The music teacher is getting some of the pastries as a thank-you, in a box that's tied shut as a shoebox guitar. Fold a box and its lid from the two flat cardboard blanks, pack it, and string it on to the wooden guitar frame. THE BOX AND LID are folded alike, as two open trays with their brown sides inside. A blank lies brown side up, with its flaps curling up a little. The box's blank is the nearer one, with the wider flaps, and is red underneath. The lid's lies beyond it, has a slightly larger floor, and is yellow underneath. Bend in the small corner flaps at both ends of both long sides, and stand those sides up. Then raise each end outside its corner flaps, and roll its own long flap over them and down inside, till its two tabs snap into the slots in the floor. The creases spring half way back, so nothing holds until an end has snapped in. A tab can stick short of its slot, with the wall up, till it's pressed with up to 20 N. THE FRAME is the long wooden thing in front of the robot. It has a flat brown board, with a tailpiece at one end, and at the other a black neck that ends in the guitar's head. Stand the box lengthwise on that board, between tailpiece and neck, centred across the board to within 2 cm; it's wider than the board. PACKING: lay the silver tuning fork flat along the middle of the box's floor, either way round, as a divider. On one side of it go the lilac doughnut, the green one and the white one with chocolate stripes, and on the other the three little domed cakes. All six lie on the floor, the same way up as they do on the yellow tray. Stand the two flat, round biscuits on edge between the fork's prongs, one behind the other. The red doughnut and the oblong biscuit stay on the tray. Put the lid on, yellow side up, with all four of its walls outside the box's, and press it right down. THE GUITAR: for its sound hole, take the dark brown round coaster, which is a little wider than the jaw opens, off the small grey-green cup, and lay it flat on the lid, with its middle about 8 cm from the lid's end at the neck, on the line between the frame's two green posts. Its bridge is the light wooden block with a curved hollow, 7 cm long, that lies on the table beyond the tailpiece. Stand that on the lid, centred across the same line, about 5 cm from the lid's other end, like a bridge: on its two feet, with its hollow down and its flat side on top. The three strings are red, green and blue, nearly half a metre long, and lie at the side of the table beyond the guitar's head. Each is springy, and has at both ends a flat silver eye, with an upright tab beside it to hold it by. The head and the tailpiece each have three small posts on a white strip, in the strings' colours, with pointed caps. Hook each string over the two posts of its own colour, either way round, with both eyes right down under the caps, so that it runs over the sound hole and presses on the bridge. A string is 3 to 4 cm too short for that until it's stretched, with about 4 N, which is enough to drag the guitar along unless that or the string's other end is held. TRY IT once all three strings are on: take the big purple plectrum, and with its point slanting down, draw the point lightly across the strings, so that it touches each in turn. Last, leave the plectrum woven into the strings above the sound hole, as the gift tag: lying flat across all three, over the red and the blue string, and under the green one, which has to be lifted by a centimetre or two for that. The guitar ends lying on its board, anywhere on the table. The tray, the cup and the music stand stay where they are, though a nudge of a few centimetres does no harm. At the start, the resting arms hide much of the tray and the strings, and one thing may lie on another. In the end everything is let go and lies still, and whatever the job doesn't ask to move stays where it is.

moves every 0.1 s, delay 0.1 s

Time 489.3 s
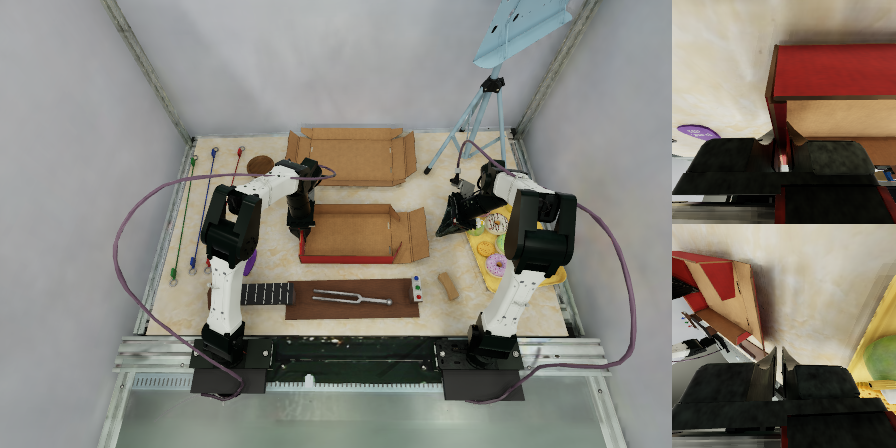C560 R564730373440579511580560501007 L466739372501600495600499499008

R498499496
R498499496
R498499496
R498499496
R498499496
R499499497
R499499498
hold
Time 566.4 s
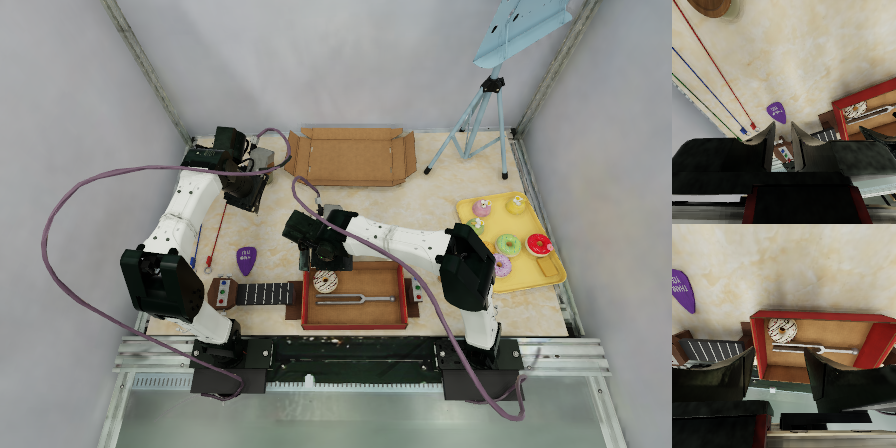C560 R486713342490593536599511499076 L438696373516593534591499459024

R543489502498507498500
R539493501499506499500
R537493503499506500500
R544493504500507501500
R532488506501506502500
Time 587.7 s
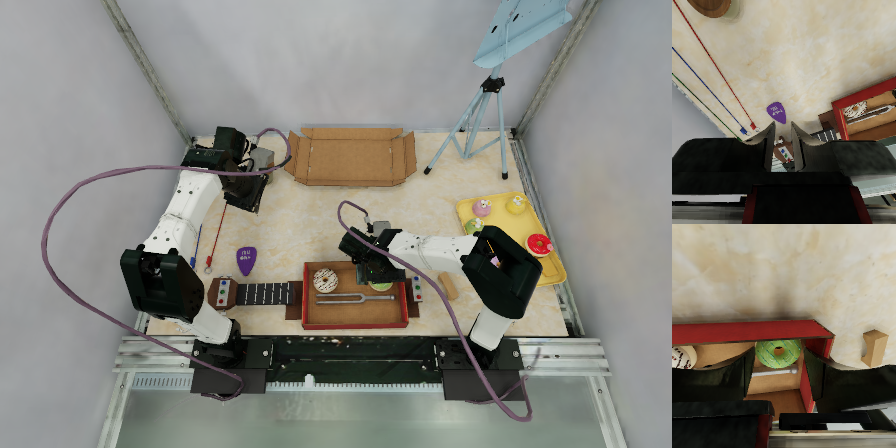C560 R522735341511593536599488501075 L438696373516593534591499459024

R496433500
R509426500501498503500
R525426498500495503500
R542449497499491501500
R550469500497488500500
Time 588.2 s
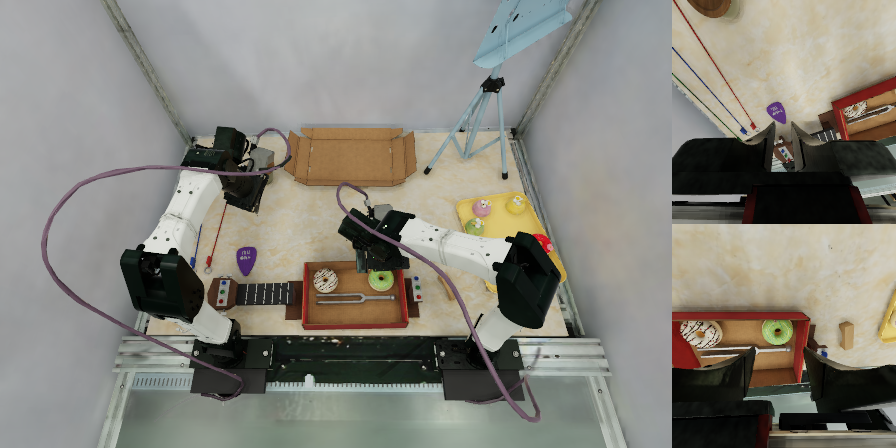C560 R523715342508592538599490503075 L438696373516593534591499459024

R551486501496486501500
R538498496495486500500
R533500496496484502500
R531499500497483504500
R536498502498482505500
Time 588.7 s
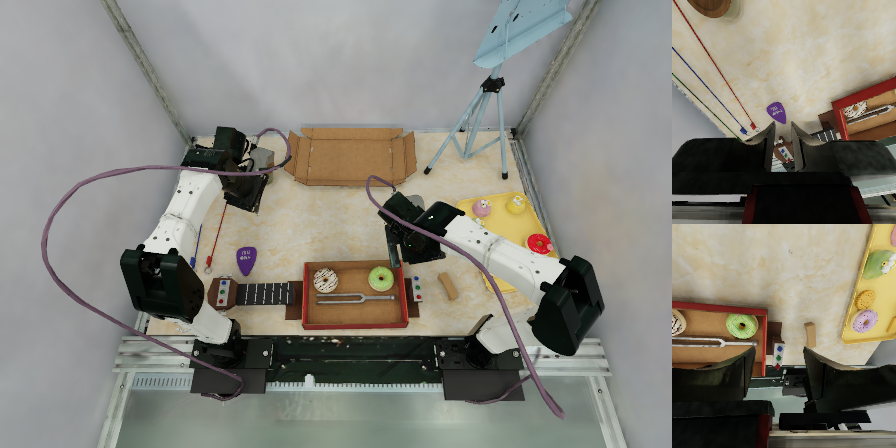C560 R542710343507593536598488514075 L438696373516593534591499459024

R528496504499485506500
R525496504500483506500
R526498505500481506500
R526499504500482506500
R530498505501482506500
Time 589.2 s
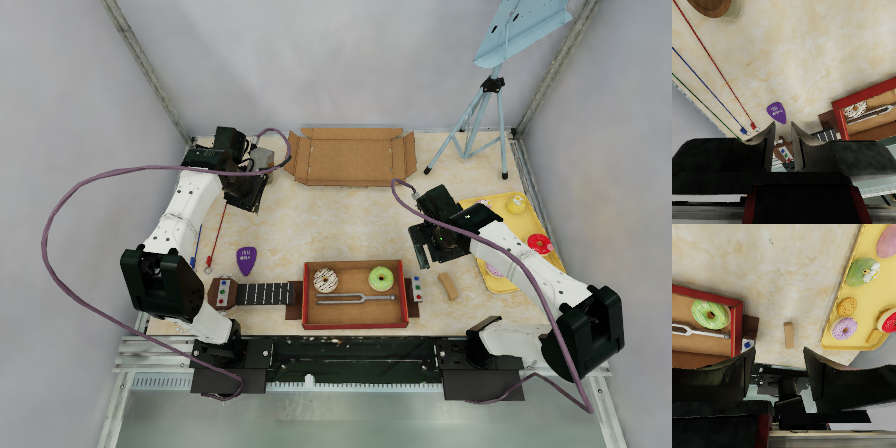C560 R558711344501594533596489527075 L438696373516593534591499459024

R529497506501480507500
R522497506501481507500
R526498506502481506500
R526498506502479506500
R522498505502481507500
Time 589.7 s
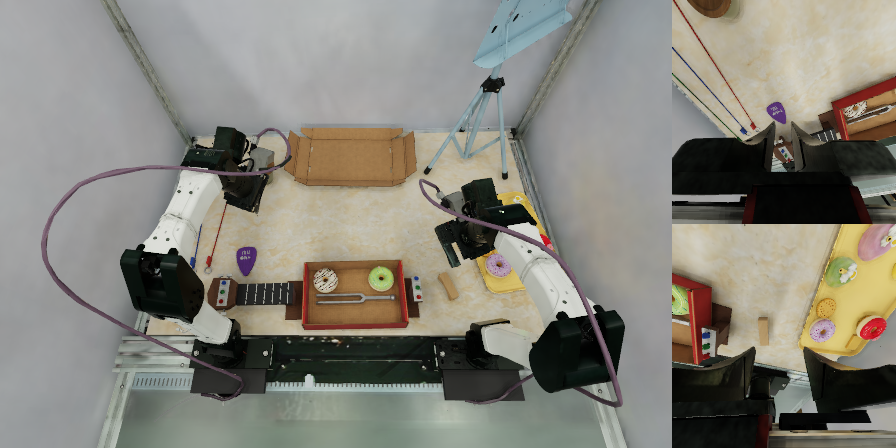C560 R573711346496595531592492539075 L438696373516593534591499459024

R526498505502481507505
R526498505501480507505
R522497506501481507500
R526496509503480507500
R527494513505478507500
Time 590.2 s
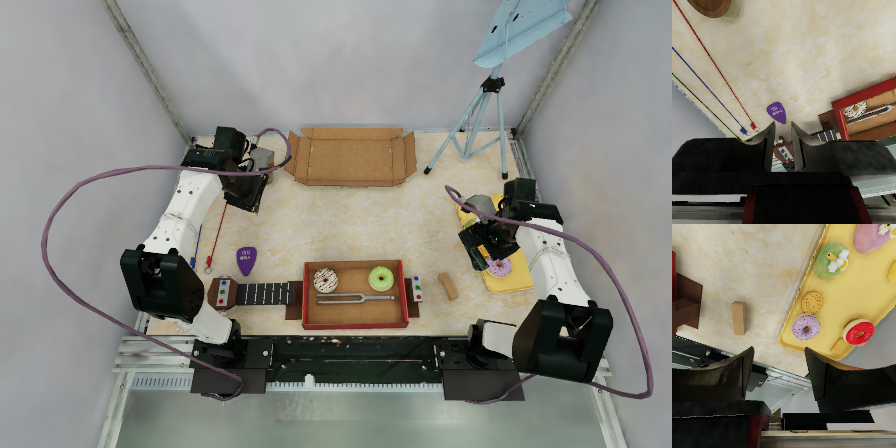C560 R588713345490596526586496551079 L438696373516593534591499459024

R529494514506478507500
R524494513506481506500
R512500512506482506500
R503504511506483506500
R499508510506486507500
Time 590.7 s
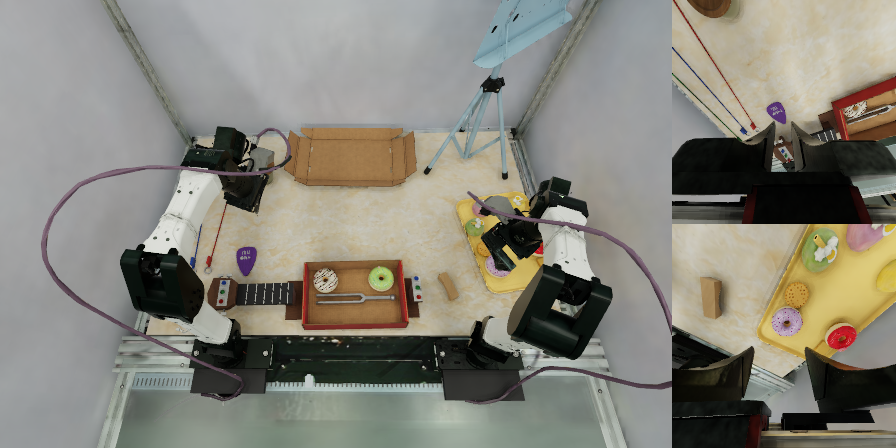C560 R600715347483596522576498565079 L438696373516593534591499459024

R499509509506489507500
R499508508506491506500
R497508508505492506500
R495508507505493506500
R495508507505495507500
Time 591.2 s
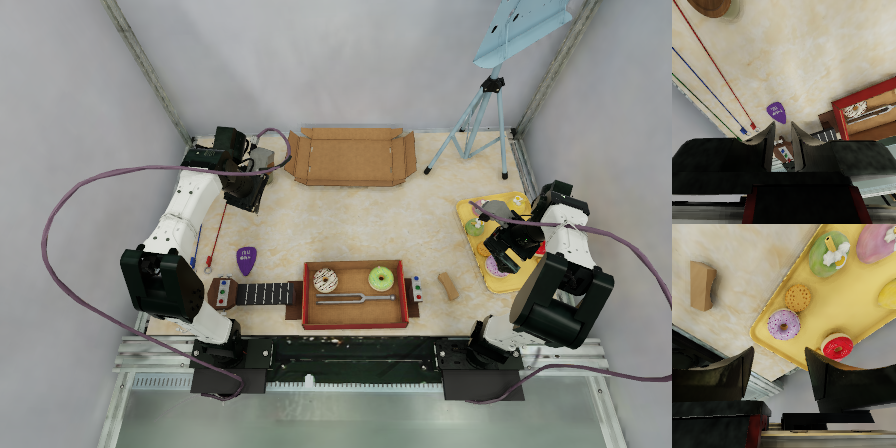C560 R602719348479596520567499574079 L438696373516593534591499459024

R496507506505496507500
R496507506504496507500
R495504506504497506500
R493502505504497506500
R492499505504499506500
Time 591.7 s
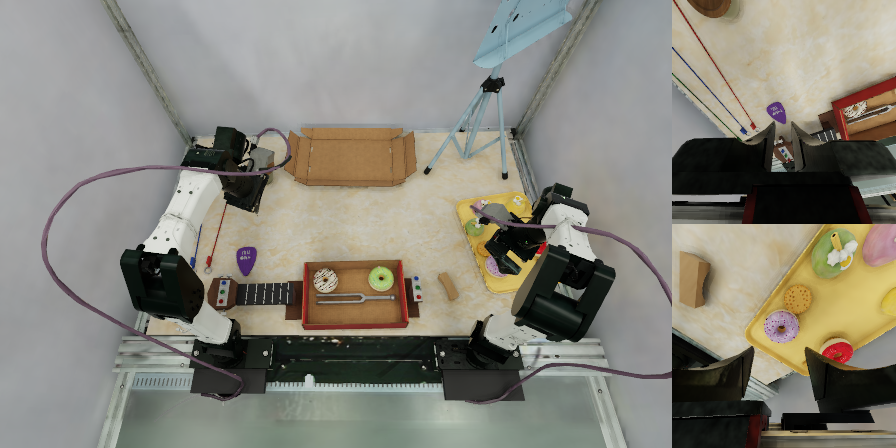C560 R604722348478596519564500577079 L438696373516593534591499459024

R492499505504499506500
R492499504504500507500
R492499504504500507500
R491499504504500507500
R491499504504500507500
R491499504504500506500
R491499504504500506500
R491499504504500506500
R492498504504500506500
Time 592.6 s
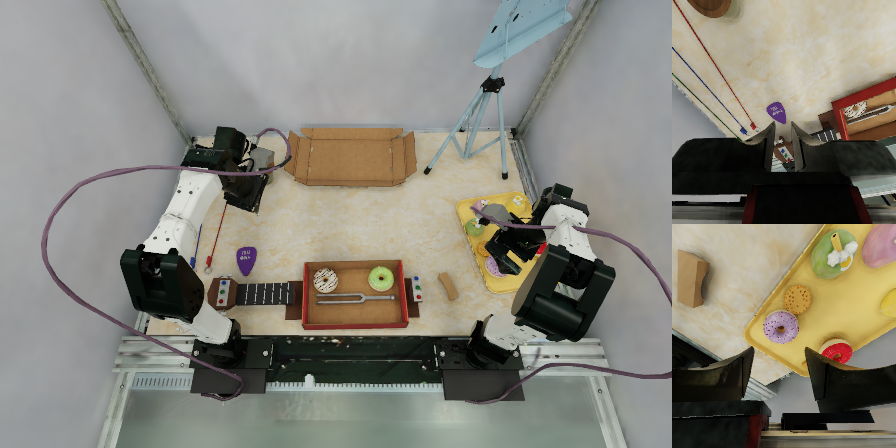C560 R604723348478596519564499577079 L438696373516593534591499459024

R492498504504500506500
R492498503503500506500
R493498503503500505500
R493498503503500505500
R494498503503500505500
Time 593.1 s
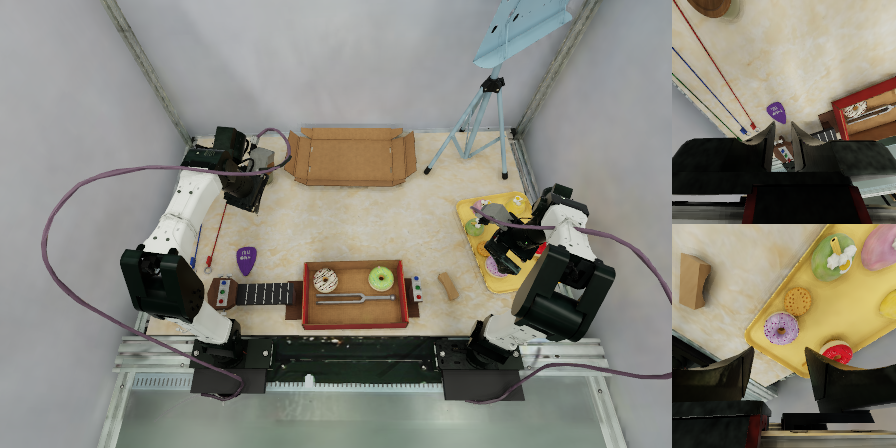C560 R603723349477595520564500577079 L438696373516593534591499459024

R494498503503500505500
R494498503503500505500
R494498503503500505500
R494498503503500505500
R495498502503500504500
R496498502502499503500
R497499501
R498499501
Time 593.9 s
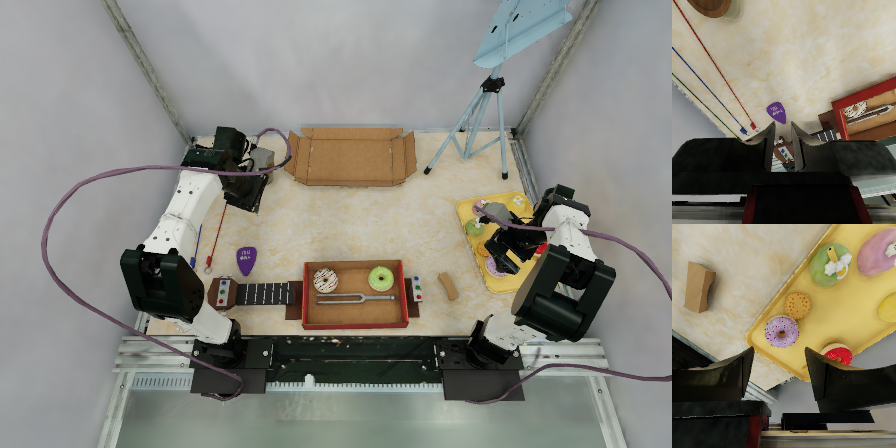C560 R602722349473594522564500577079 L438696373516593534591499459024

hold
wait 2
R501503501500508500500
R502507501500516500500
R503511501500524500500
R505511502500529500500
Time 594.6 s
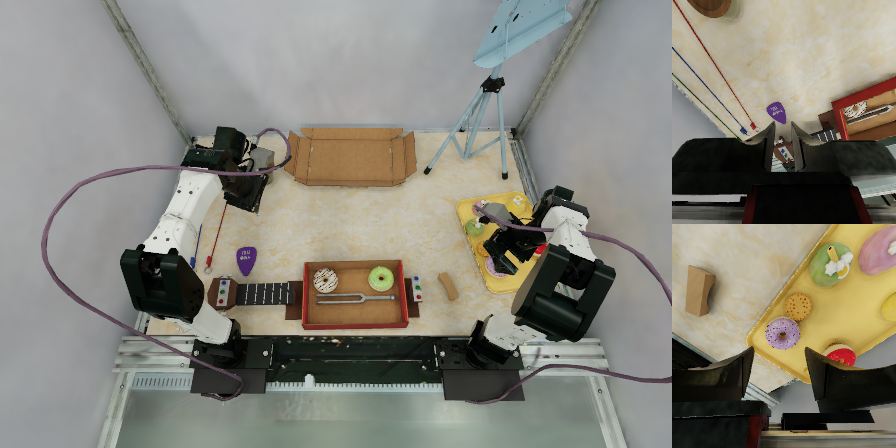C560 R601724349473593523567502574079 L438696373516593534591499459024

R508511504501527498500
R510512505502524497500
R510515504502517496500
R509515504501512496500
R509513505502508496500
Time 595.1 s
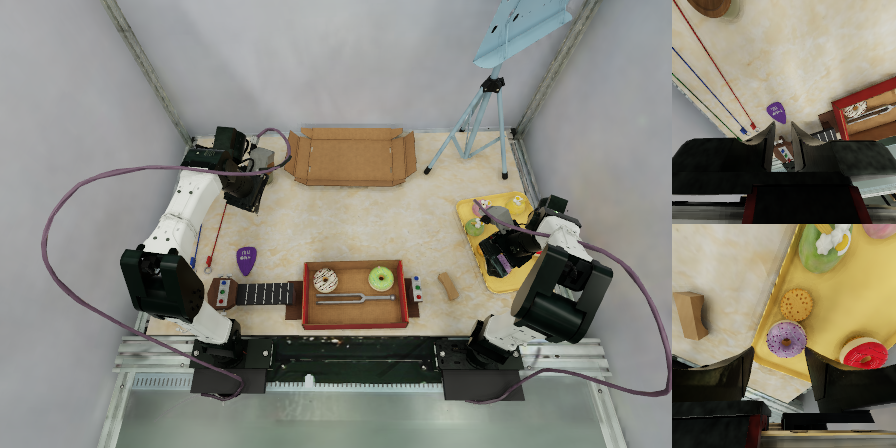C560 R601731348477593528583504556079 L438696373516593534591499459024

R509509505501506496500
R507510503500505497500
R507510502499504497500
R506511501499504497500
R506512500499504497500
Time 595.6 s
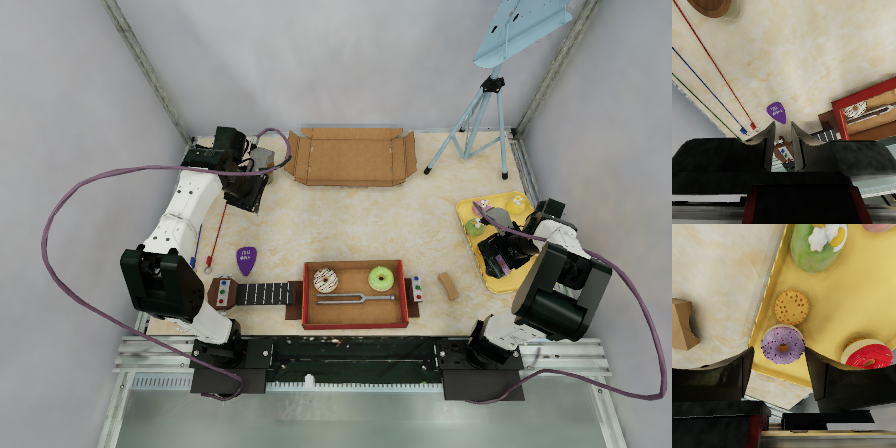C560 R602734350479593531584502554079 L438696373516593534591499459024

R506512500499504497500
R505510500499503498500
R505507500499503498500
R505504500499503498500
R505503500499503498500
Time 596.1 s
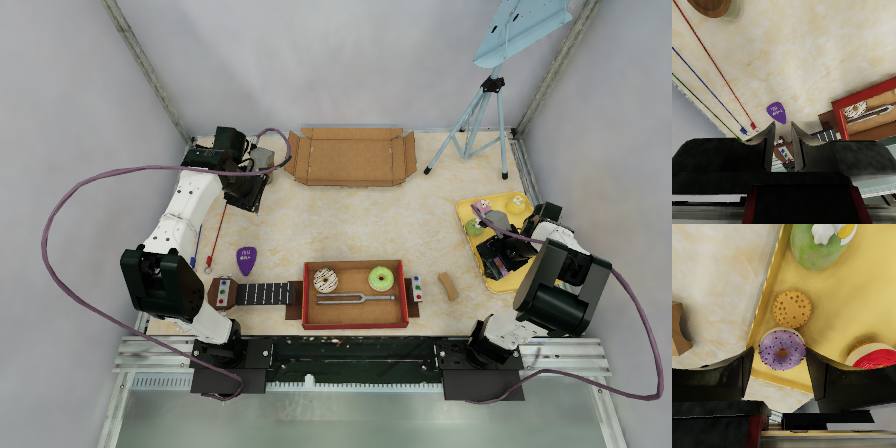C560 R602737350479593531584501554079 L438696373516593534591499459024

R505502500499503498500
R504502499498503498500
R504502499498503498500
R504502499498503498500
R505502499498503498500
R504502499498503498500
R504502499499503498500
R504501500499503498500
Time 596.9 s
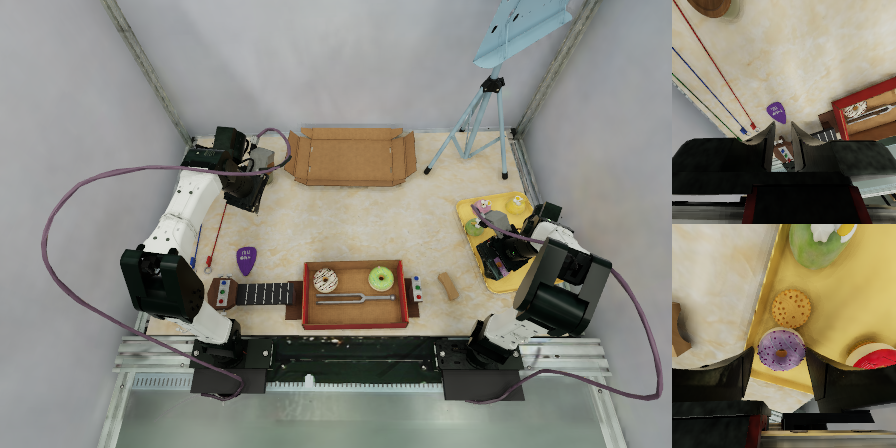C560 R602738350480593530585501553079 L438696373516593534591499459024

R504501500499503498500
R503501500
R503501500
R503501500
R504501500
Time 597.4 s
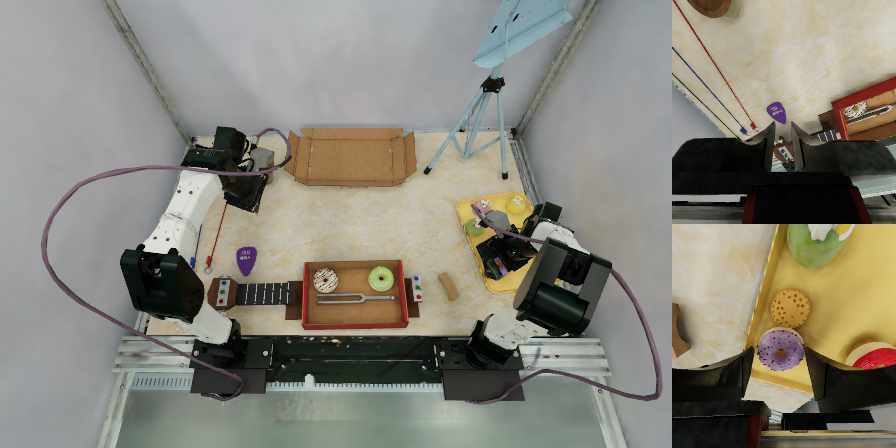C560 R602738350480593530585501552079 L438696373516593534591499459024

R504501500
R503501500
R503501500
R502500500
R502500500
R502500500
R502500500
R502500500500501499490
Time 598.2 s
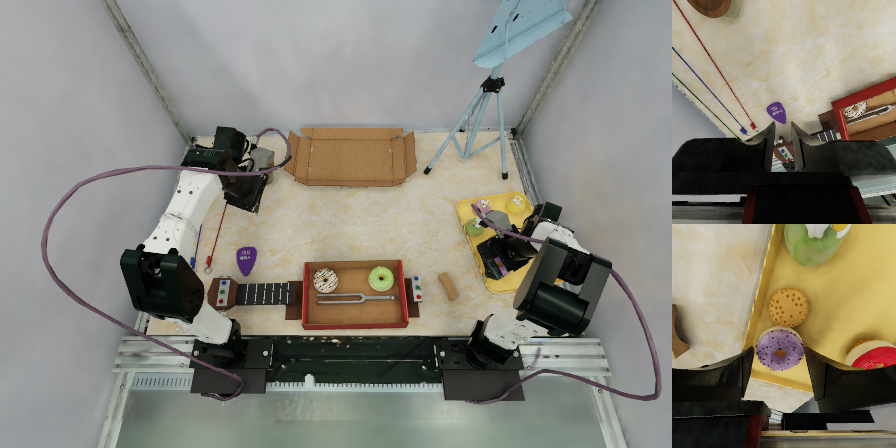C560 R603738350481593530586501552079 L438696373516593534591499459024

R502500500500501499491
R502500500500501499493
hold
hold
hold
R501501499500501499488
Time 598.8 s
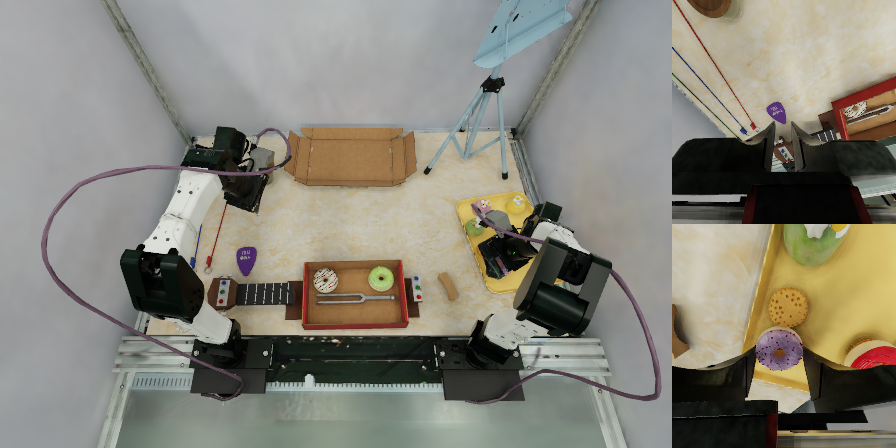C560 R603738350481593530586500551070 L438696373516593534591499459024

R501500499500500500488
R501500499500500500491
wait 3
R500488500
R500476499
R500464500
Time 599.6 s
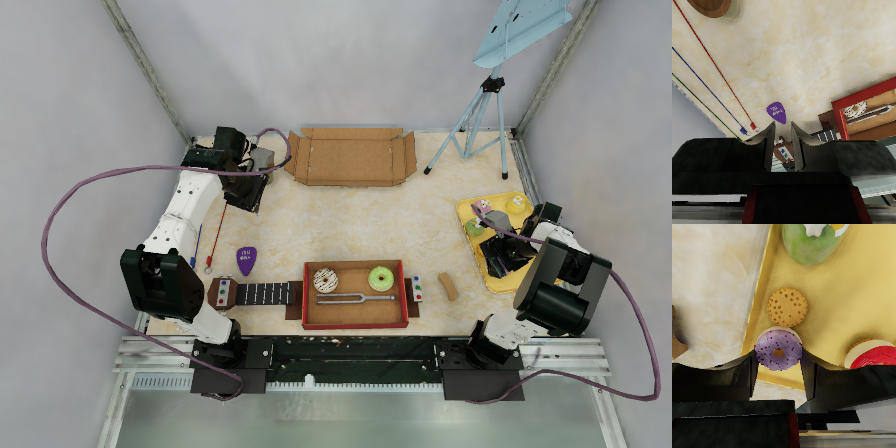C560 R603738349481594530586501551060 L438696373516593534591499459024

R502454502
R501438504
R499428500
R478433496499503500500
R457443491498506501500
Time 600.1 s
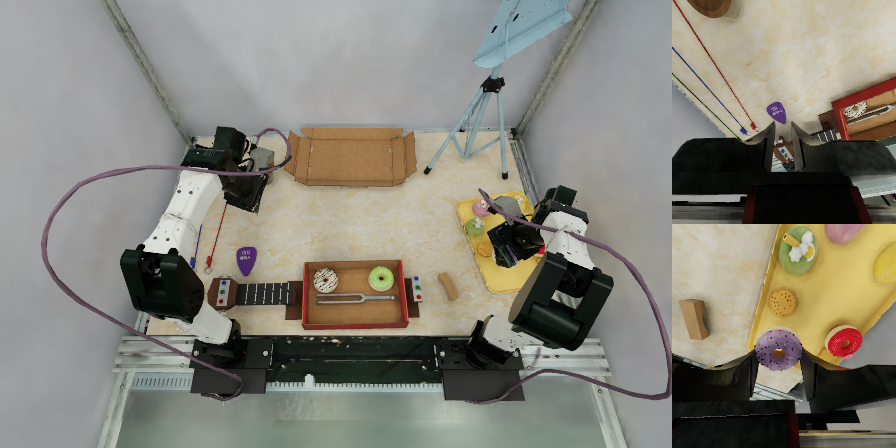C560 R604723351482593532586499551060 L438696373516593534591499459024

R443467485496508502500
R442482486496509503500
R451491490497512502500
R466498491497512502500
R466500492497512501500
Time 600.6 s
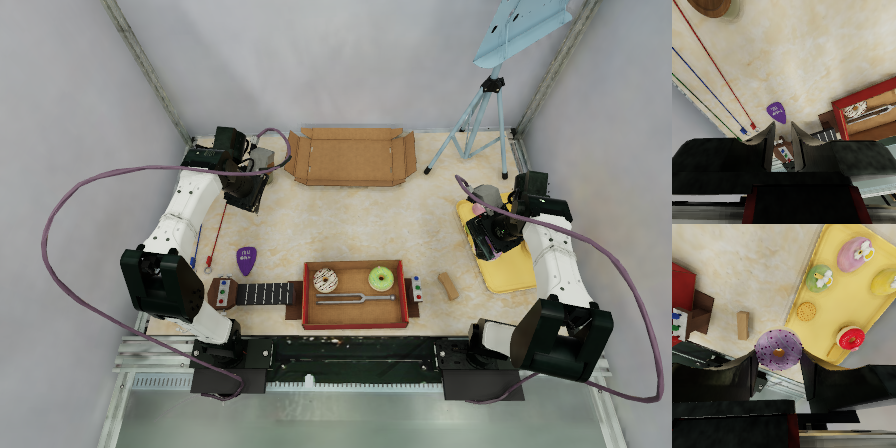C560 R585708349483593533588499548060 L438696373516593534591499459024

R465499495499513500500
R470498497500510500500
R468497499502510500500
R468497500502512500500
R473498502503510499500
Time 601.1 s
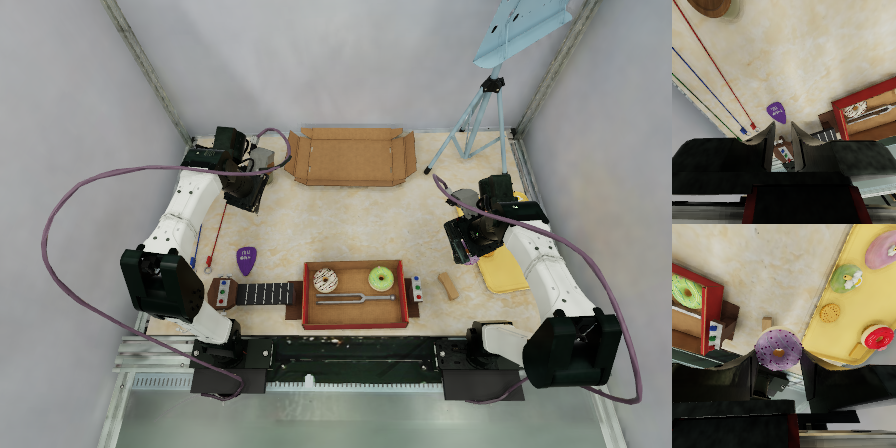C560 R572709346485594530592501540060 L438696373516593534591499459024

R467498501503510500500
R467497502503512500500
R472497503503511499500
R467497503503510500500
R465497505503512500500
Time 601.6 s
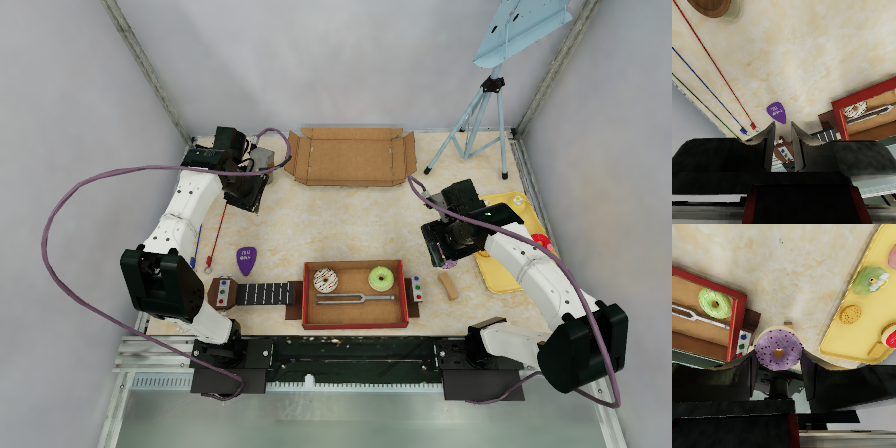C560 R558709344487594530594501535060 L438696373516593534591499459024

R457495506504512500500
R463492508505511501500
R463489512507512501500
R461488512507513501500
R453488511507512501500
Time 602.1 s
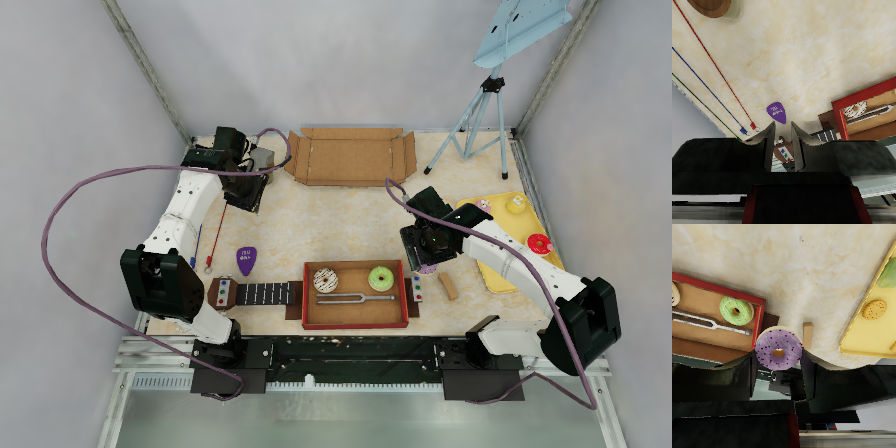C560 R547711341491595529596500528060 L438696373516593534591499459024

R461489510506510502500
R463490509506511502500
R462489508506512502500
R453489507506512501500
R462490506505510501500
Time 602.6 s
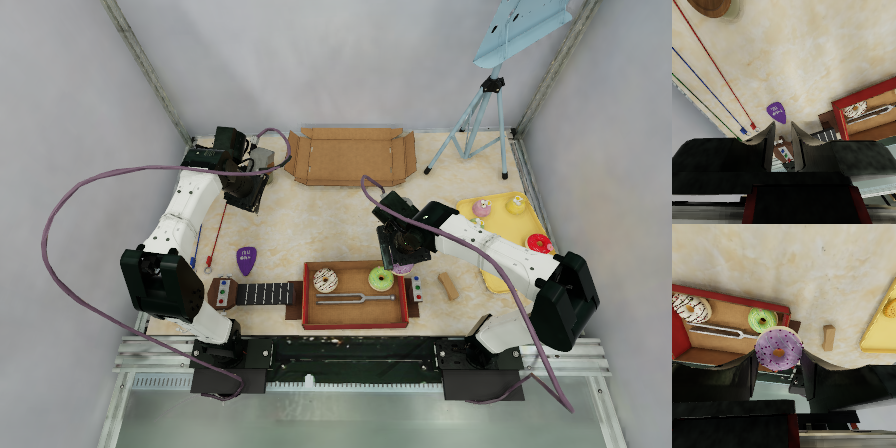C560 R530711341494595531598500519060 L438696373516593534591499459024

R464491505504510500500
R465491504504511500500
R456490503504511500500
R464492502504508500500
R469500502504509500500
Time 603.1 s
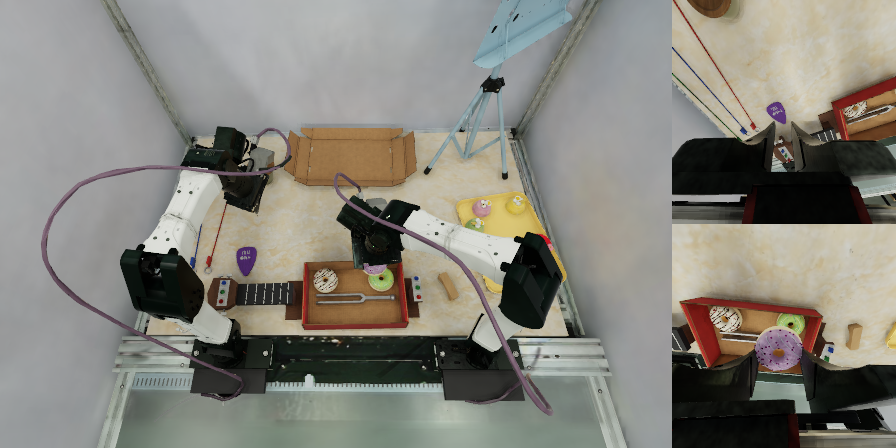C560 R514710341496595532599501510060 L438696373516593534591499459024

R475505503504509499500
R474508503504508499500
R476506503505506499500
R483506504505504500500
R488504507506503502500
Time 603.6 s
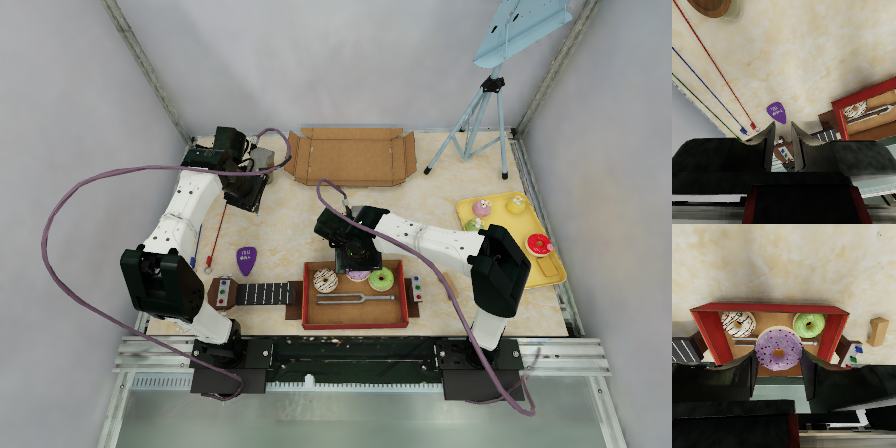C560 R506716339501595531600498503060 L438696373516593534591499459024

R491504509506502502500
R493506508506501501500
R497510505505501499500
R498512504504500498500
R498512503503500498500
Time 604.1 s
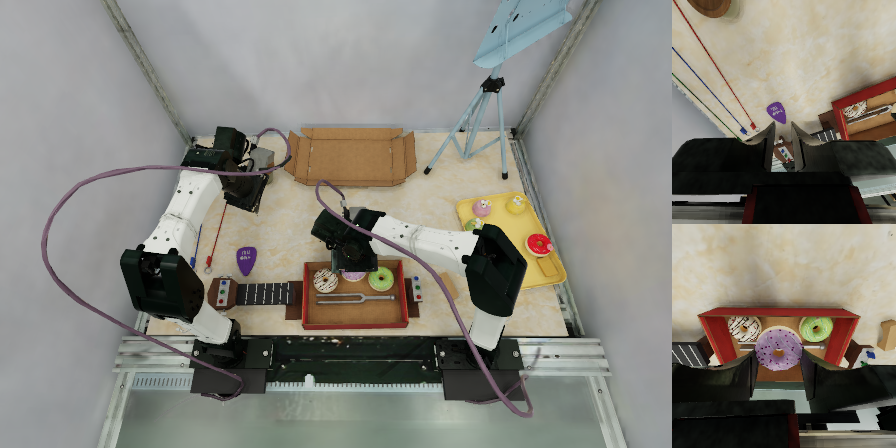C560 R503718340499594533600501501060 L438696373516593534591499459024

R498511504504500499500
R498508503504500499500
R499505503504500499500
R498502504504500499500
R499501503503500499500
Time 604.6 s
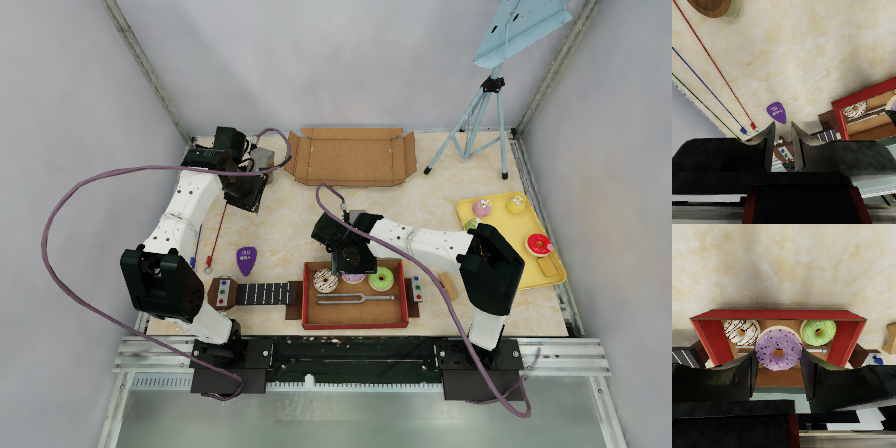C560 R503721340499594533600501501060 L438696373516593534591499459024

R500501503503500498500
R500501502503500498500
R500501502503500498500
R500501502503500498500
R500501502503500498500
R500501502503500498500
R500501502503500498500
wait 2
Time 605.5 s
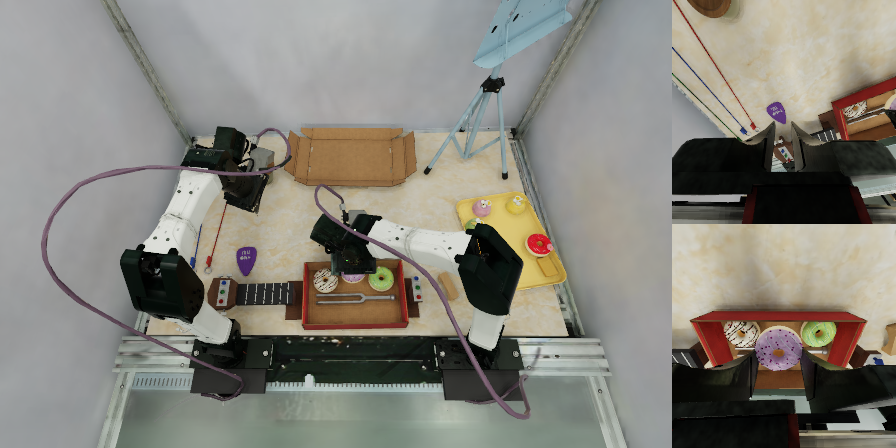C560 R503722341500594534600500501060 L438696373516593534591499459024

R500499502
hold
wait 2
R499507501500499500500
R499514501500498500500
R500521501
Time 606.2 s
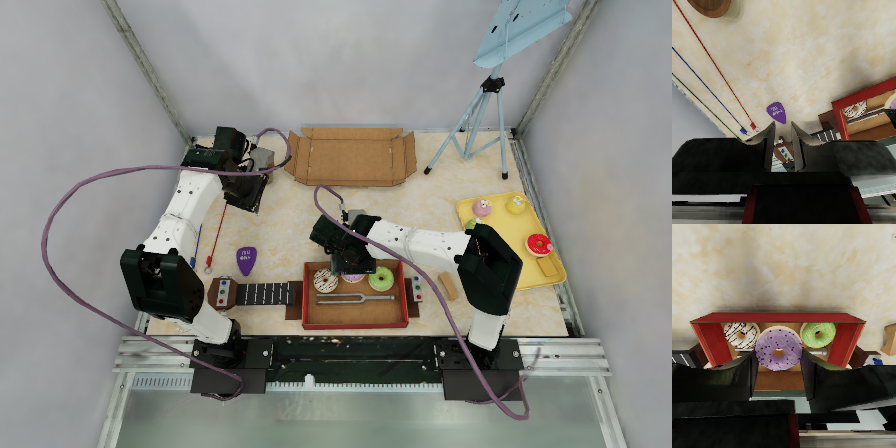C560 R502722341500593536600500501060 L438696373516593534591499459024

R501525500
R500523501
R498519502
R497515502
R498510502
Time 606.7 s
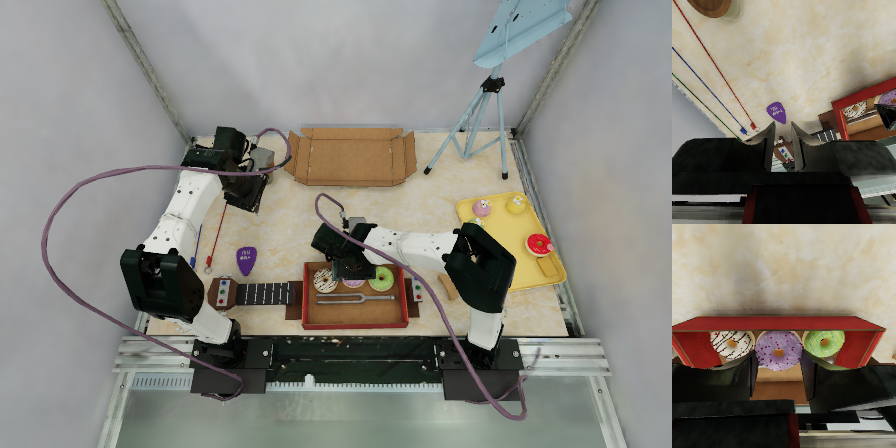C560 R503730341501594535600499501060 L438696373516593534591499459024

R499509502
R500509502
R500510501
R501511501
R502511501
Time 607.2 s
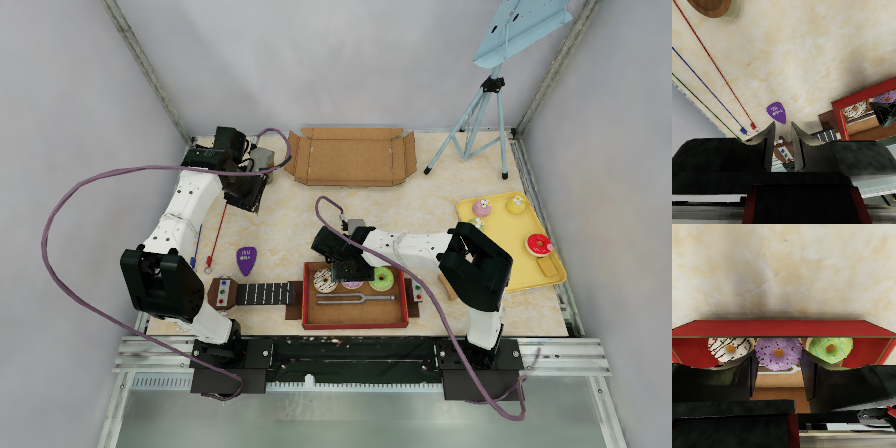C560 R502734341500593536600500501060 L438696373516593534591499459024

R502508501
R502505501
R501502501
R502502501
R502502500
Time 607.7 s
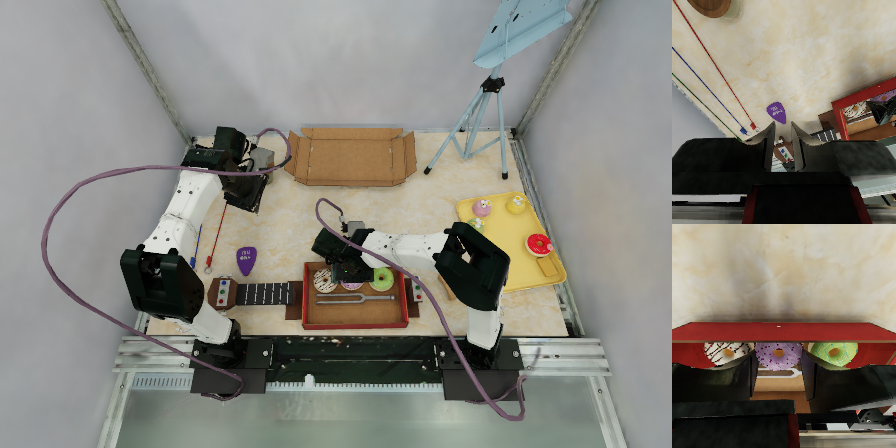C560 R502736341499593536600500501060 L438696373516593534591499459024

R503502500
R503502500
R503502500
R503501500
R503502500
R503501500
R503501500
R503501500
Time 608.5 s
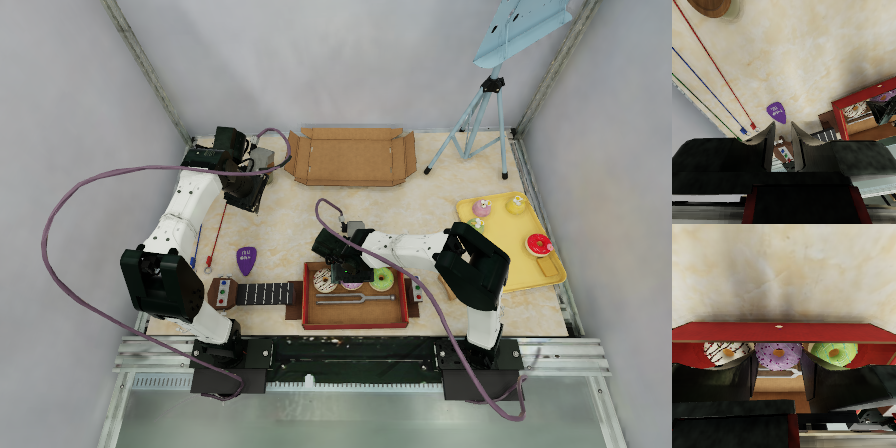C560 R502736341499593536600500502060 L438696373516593534591499459024

R502501500499499500515
R502501500499499500515
R502501500499499500512
hold
hold
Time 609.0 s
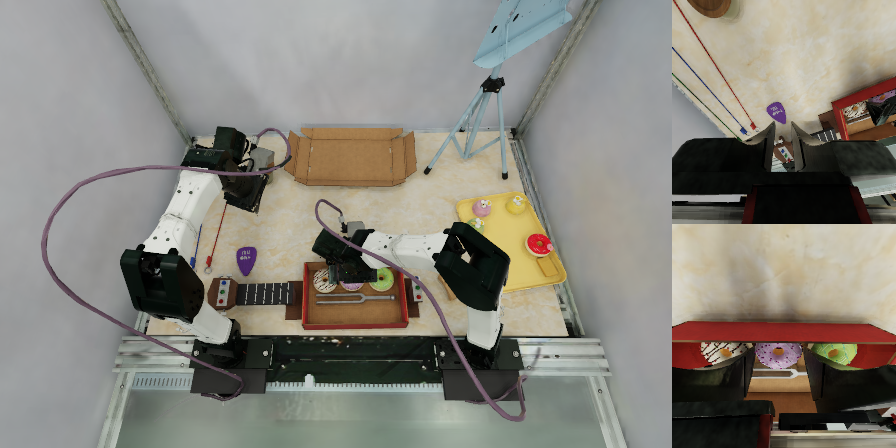C560 R502736341499593536600500502074 L438696373516593534591499459024

hold
R501485500
R501471500
R500451499
R497433501
R505421506501501504500
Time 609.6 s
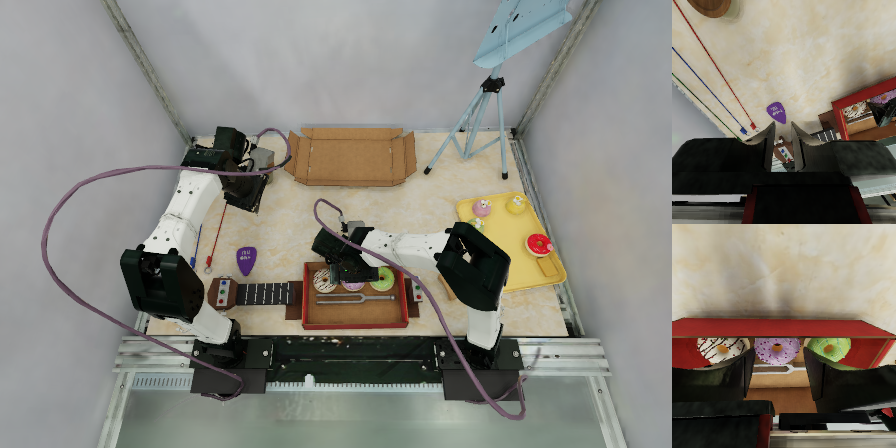C560 R503732341502594535600497503074 L438696373516593534591499459024

R517419509501501503500
R534442512500502500500
R544464516
R547482517498501498500
R535491510
